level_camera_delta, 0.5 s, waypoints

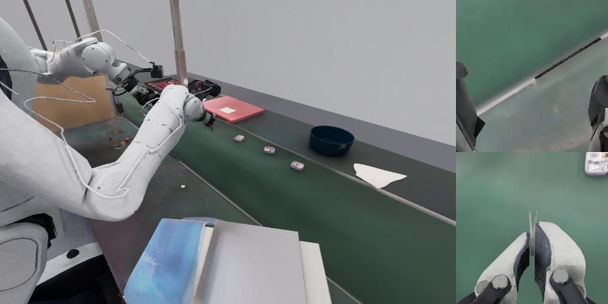R -72 338 789, 26 54 80, 84 28 -46, 3. L -276 293 797, 60 78 18, 20 7 -98, 85. Camera 484, 0 53 85, 100 -1 0

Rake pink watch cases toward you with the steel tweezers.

R519510529491506483497 L499512516493475502501
